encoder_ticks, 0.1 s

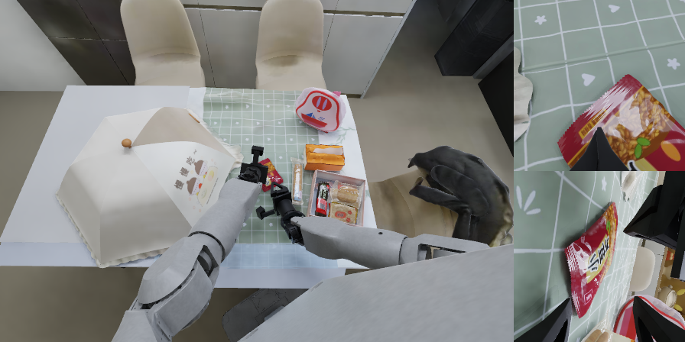R joints 7 -26 41 72 41 -34 -26, 453 -233 42, 90 -19 -39, 39 -5 92, 49. L joints 39 -4 -90 -35 57 10 -6, 570 -223 38, 48 -47 -74, -70 -71 0, 0. Torso joints -42. Base. Head -32 64. Camera 181 19 964, 37 -23 -90, -53 -85 0
2126,1752,2511,2868,2509,1659,1758,49,2486,2006,1025,1653,2700,2157,1981,0,-42,0,0,2048,1687,2779

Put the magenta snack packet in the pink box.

2127,1753,2509,2868,2509,1659,1759,50,2485,2004,1025,1658,2700,2153,1984,0,-42,0,0,2048,1687,2779
